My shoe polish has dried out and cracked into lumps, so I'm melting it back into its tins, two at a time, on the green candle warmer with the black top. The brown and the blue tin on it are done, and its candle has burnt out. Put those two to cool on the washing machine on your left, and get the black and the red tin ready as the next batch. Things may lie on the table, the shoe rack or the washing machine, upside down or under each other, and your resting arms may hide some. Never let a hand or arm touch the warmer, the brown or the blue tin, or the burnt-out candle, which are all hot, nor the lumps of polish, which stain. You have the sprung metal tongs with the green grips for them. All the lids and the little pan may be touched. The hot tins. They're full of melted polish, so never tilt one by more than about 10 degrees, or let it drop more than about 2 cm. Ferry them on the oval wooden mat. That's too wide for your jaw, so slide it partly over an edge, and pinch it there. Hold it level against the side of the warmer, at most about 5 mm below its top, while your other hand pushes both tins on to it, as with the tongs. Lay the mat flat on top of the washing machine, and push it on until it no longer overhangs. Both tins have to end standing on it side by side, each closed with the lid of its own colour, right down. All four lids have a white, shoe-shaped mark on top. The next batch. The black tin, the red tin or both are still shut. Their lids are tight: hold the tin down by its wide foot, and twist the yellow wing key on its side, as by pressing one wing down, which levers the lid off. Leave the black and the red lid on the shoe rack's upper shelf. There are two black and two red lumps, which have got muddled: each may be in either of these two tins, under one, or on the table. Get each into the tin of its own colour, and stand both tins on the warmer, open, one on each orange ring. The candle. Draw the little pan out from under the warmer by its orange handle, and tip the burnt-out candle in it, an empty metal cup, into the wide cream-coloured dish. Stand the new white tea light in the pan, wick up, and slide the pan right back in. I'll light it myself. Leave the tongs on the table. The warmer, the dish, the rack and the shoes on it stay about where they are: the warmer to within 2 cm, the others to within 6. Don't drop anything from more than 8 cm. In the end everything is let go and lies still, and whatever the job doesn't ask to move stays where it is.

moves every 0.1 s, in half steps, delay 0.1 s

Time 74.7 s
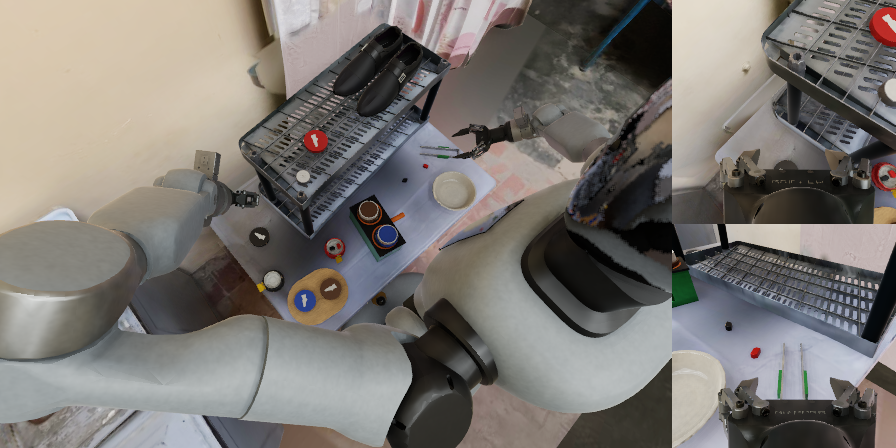C569 R603755426419559504505500600086e663659350 L440702348504591542599500490079e448562263

L464668484492490501500e485604593
L476674479489492501500e490616587
L486668477492496501500e498620575
L499652477496498502500e505616561
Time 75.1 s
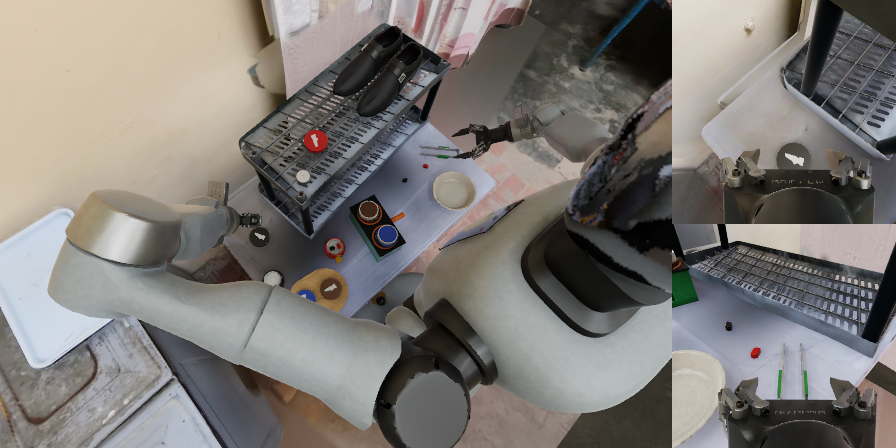C569 R603755426419559504505500600086e663659350 L436736344503593536600499495079e446582279

L504630474e509600545
L507600480496498502500e511580530
L504558490e508548518
L500520503e503518508
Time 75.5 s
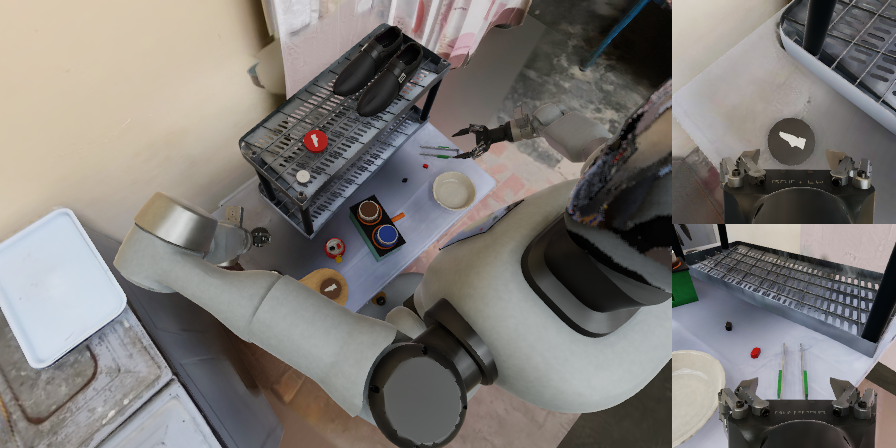C569 R603755426419559504505500600086e663659350 L438757339502594534600499497079e447598287

L498502506
L499500504
L499500504
L499500504
hold
